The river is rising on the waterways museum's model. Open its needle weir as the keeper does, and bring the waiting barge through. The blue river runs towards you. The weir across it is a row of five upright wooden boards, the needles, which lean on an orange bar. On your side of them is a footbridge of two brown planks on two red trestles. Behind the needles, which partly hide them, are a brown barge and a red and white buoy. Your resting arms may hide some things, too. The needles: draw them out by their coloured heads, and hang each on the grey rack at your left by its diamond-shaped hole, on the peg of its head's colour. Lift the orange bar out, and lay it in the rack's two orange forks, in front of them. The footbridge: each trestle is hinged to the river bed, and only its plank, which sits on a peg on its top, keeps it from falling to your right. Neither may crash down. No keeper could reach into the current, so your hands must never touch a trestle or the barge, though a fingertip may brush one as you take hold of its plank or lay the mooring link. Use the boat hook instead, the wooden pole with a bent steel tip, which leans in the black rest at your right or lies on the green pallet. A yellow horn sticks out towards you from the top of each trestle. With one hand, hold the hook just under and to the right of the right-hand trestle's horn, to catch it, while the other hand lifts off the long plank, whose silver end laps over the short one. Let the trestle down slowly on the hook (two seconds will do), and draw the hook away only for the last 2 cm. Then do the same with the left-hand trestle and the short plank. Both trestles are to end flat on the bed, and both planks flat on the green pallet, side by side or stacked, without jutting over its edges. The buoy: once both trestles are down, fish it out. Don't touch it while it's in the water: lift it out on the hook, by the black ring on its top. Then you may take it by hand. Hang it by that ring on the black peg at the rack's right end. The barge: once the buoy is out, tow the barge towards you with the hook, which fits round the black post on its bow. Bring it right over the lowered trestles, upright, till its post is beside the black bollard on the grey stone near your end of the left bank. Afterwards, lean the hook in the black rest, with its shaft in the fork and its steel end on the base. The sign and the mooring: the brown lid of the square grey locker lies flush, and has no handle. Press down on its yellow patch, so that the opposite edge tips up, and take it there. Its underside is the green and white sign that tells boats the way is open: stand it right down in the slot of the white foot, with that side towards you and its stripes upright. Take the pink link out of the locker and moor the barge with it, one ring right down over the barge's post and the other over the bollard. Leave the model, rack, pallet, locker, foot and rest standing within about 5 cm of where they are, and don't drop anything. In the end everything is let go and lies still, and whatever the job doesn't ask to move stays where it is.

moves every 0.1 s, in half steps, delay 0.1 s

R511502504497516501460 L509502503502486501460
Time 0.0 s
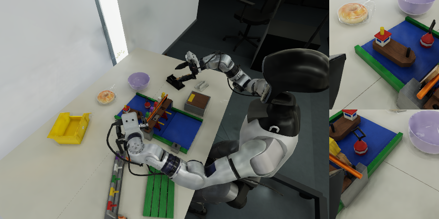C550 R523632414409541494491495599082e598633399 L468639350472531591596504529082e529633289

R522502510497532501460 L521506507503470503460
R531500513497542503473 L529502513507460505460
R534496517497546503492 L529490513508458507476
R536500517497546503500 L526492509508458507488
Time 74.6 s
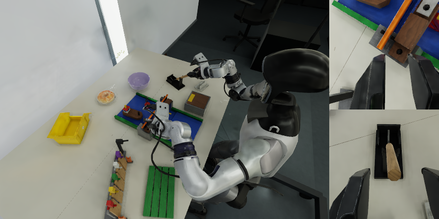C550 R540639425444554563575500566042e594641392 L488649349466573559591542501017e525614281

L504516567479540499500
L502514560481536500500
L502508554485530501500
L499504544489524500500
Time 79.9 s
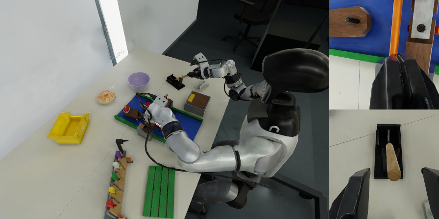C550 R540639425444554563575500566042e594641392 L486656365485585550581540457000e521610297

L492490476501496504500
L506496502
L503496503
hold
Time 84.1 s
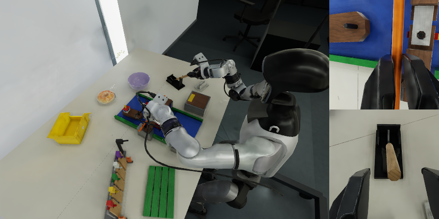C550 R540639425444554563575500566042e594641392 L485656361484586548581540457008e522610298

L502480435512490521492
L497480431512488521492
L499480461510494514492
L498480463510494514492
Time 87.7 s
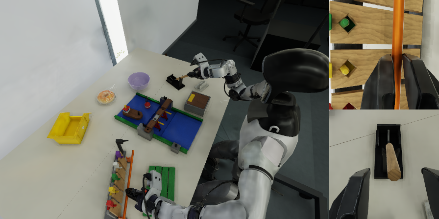C550 R540639425444554563575500566042e594641392 L468660286423549540553585498008e542604258

L498496489
L498494489
L496494492
L498494495
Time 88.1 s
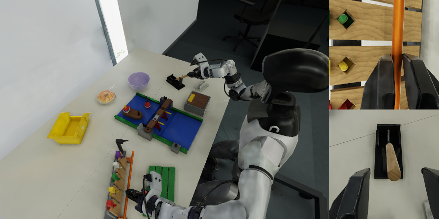C550 R540639425444554563575500566042e594641392 L468661285422549540553585498008e542604258

L497494497
L498496499
hold
hold
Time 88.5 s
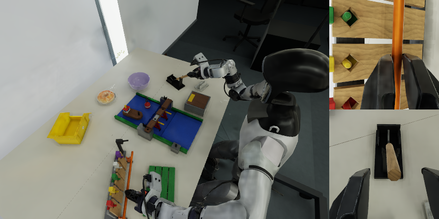C550 R540639425444554563575500566042e594641392 L468660285422548539552585498008e542604258

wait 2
L492510497503500499492
L482518496
R489520513 L480524495
R477540524498498499500e519498507 L482522496502498501492
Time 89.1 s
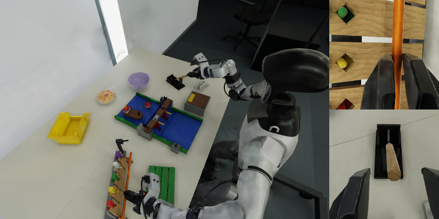C550 R540639425443553562574501567042e595640392 L466663284422548539553585500008e541607258

R473554533e520496509 L488518498
R473552533 L494516500
R476540525 L497516501
R485530524 L499518502
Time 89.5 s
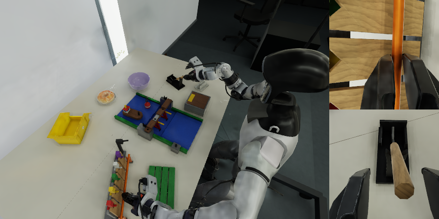C550 R535648430443555561574501567042e596640393 L464665284421547539552586501008e540610259

R493516514 L501514503
R497506508 L502508501
R501498504500500500460 L502506501499500497514
R501496504500500500460 L502506501501500498512
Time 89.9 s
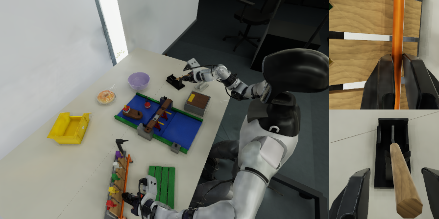C550 R534651432444555562574501567028e597640393 L464666284421547539551586501009e540612259

R501498503500500500472 L502506501501500498510
R498496499501500503489 L502506501
R498496499501500503489 L504506501
R498496499499500502489 L504504501
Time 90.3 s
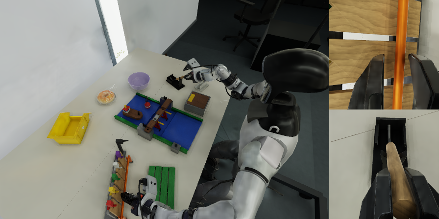C550 R534651432444555562574500567012e596639394 L464667284421547539552586501019e540611259

R500468500 L519490500
R501438498 L534478501
R503428499 L536472500
R516436485502490501490 L544466520510496497526
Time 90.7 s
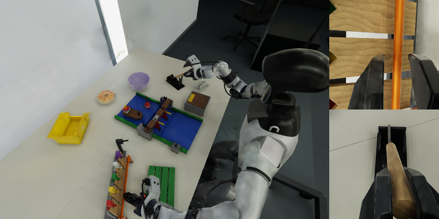C550 R534644432443554562574501567012e595638395 L467664283421548539552586499019e541607258

R527446471502482501490 L552460533518490492526
R535458455503468503490 L550464550527484484516
R541476445503458503490e576488519 L543476564535480480500
R546486438503452503490e596488517 L537480570537478479500
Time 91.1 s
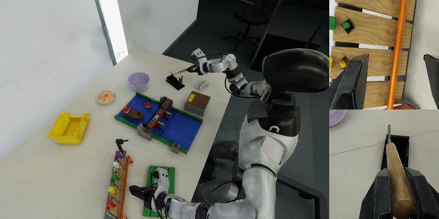C550 R539635427436553555566501575012e596635397 L475658289422548539556582511044e545599257

R539482431502450505490 L535476568538478482500
R532482427499450508490 L535476568537478479500
R542484436502454507490 L535478568537478479500
R542490443504456506490e570496487 L533478569537478479500
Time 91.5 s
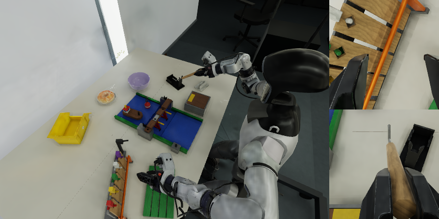C550 R547634416421551533540502592012e611634398 L481655300422549540562570536045e545597258

R541494451504458506490e580490484 L535482570537478479500
R527496461506460506490 L536486577535482480500
R514490467503464510490 L538488579532482482500
R511494481504474508490 L531490568524486485500
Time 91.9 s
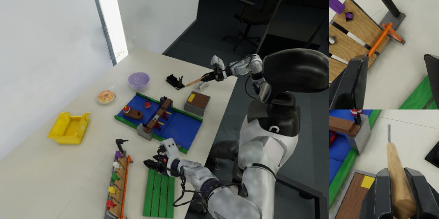C550 R553634406413548508511503599012e623633395 L488652314423549540563551559045e542601259

R510500484502476505490e543482488 L529494568521488488500
R507504487502476505490e536484489 L528494571520488490500
R505506485501474504490 L531496581523490489500
R503506492501484504490 L521494554515492493500
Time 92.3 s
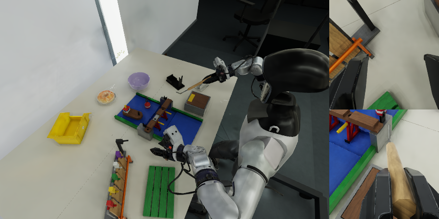C550 R555634402411545495496503600012e628631393 L492652325423550541561538569045e537608262

R502510494499484502490 L520494552513492492500
R501514492499480502490 L519492560517488493500
R501520490499476502490 L528492582522490491500
R502516494499484502490 L517494553515492495500
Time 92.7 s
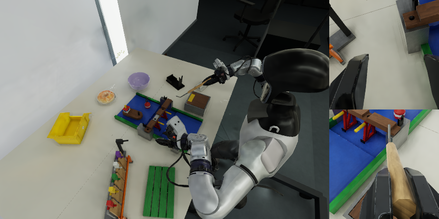C550 R554635399411542480480503598012e630631392 L497653338424550542559525577045e530619272

R502516494500484500490 L517494553515490495500
R501516492500480500490 L519494560517488493500
R499520491499476502490 L529492585525490490500
R499514496499482502490 L515492552517490493500
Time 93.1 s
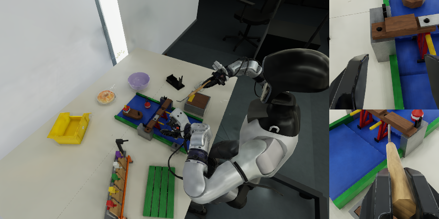C550 R554637397414540468466503594012e630631392 L502653349425551542555514582045e527627283

R498516495499482502490 L508494556514492496500
R495518490498480499490 L502494565515492499500
R493520489499478502490 L507494583518494496500
R496518492500484500490 L500494555513492498500
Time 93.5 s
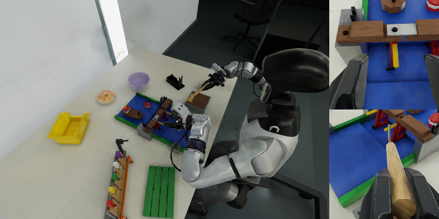C550 R553639395419538456453502588012e627631394 L504655360425552542551505586045e527631294

R487520489498490499490 L492494546508496503500
R478522486498494499490 L489496543
R474524482498496499490 L490496545503502503500
R479524488498498499490 L492494540
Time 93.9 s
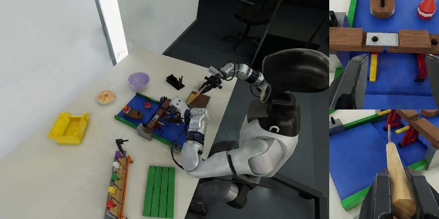C550 R549641392422537450447502585012e624633394 L502656366424552540548503588045e528633301

R484520492498498499490 L494492534505504504500
R487516495 L497490531505504504500
R489514496498500499490 L499488527505504504500
R491512497 L501488528505504504500
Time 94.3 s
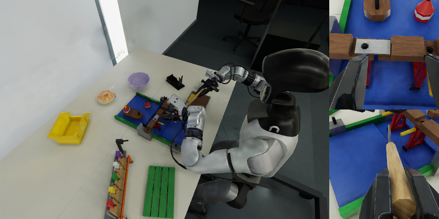C550 R547644390423537448445502583012e622634395 L500658369424552539548503588045e529633304

R489512496498500499490 L499488527505504504500
R489512496 L500486530505504504500
R492510499 L502484524505504504500
R497508503 L506484519505506504500
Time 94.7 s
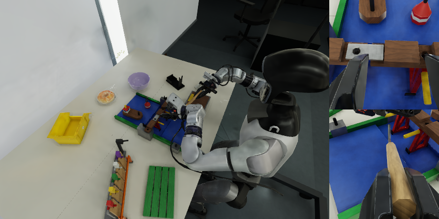C550 R545645388424536447444502582012e620635395 L499658371424552539547503588045e529633306

R500504506 L505484515505506504500
R499502508 L507482515505506504500
R499502508 L506482513505504504500
R500502506 L506482513505504504500
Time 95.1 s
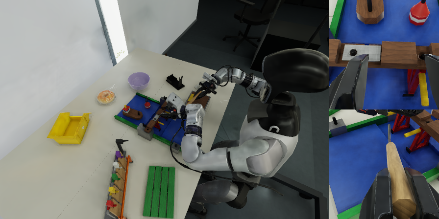C550 R545646388424536447444503583012e620635395 L499658372424552540548503588045e529633307

L507486511503504503500
L506490508
L502494505
hold
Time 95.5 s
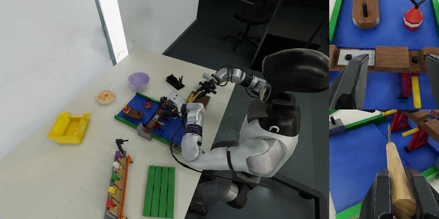C550 R544646388423536447444503583012e620635395 L500656373424550542549503587045e529632307

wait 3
R494504504502498501490 L489516502
R488508509503500499490 L476530506
R483512511 L480534503
R482516508503500497490 L490532499
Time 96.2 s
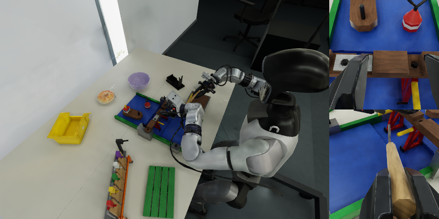C550 R543646390422537449445502584012e618636395 L498658375424549542550502587045e529633308

R474512512 L497526497
R469506515 L499524497
R477500511 L499518497
R487498506 L501512498
